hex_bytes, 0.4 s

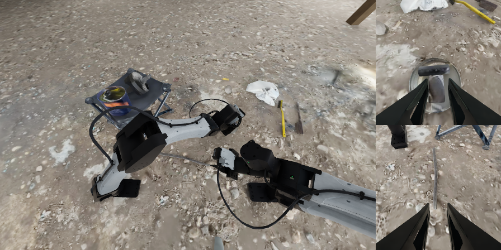R 103 486 58, -71 67 19, 26 1 96, 34. L 215 530 264, 62 69 38, 53 -1 -85, 39. Camera 568, -2 90 44, 100 2 0

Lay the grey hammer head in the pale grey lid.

800800800800800800A839027FC455801816805971
